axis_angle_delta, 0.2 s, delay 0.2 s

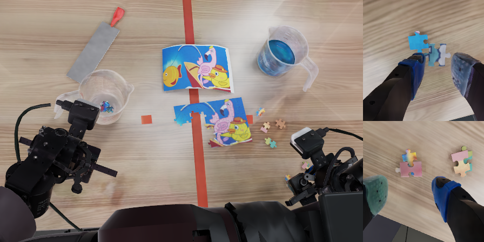R 149 -189 33, 19 10 -98, 49 -87 0, 36. L 196 249 46, 18 -7 -98, -37 -93 -1, 22. Camera 2 199 853, 31 -18 -93, -6 -98 17

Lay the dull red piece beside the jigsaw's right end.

right position: -0.3 0.3 -1.6; rotation: -0.08 0.14 0.99 0.7; gripper: 3.7
left position: 2.1 -6.0 -0.2; rotation: -0.65 -0.54 -0.54 1.7; gripper: 1.9
